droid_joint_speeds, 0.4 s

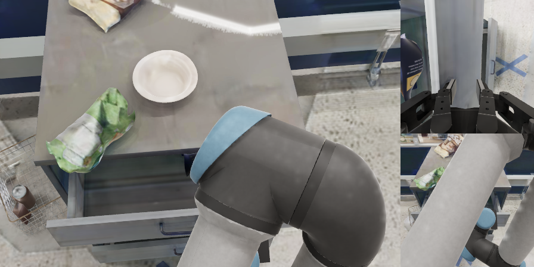R joints -214 -30 137 -224 -74 62, 482 -88 -147, 51 -2 -86, -86 3 -51, 32. Camera 118 16 929, 50 -7 -86, -13 -99 0

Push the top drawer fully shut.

[0.10, 0.13, -0.31, -0.11, 0.08, 0.16, 0.63]
